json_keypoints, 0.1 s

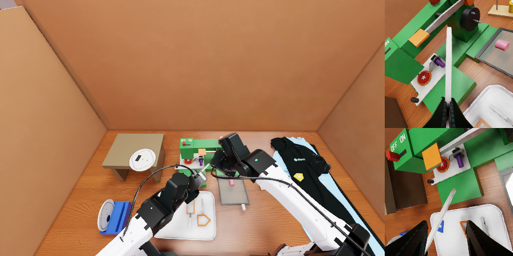R 315 -17 284, 47 38 -80, -23 -82 -53, 39. L 263 80 241, 75 -38 -55, -63 -67 -40, 5. Camera -41 52 863, 70 5 -71, 3 -100 -3
{"right": {"points": [259.0, -62.1, 379.4, 322.3, 7.4, 299.2, 308.7, -40.5, 268.4]}, "left": {"points": [173.1, 125.3, 307.1, 254.8, 72.1, 236.2, 270.3, 88.5, 246.0]}}

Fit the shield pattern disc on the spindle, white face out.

{"right": {"points": [267.7, -47.4, 400.2, 329.2, 16.9, 314.6, 305.3, -26.9, 284.3]}, "left": {"points": [172.9, 125.3, 305.0, 255.3, 73.9, 233.8, 268.0, 87.2, 241.7]}}
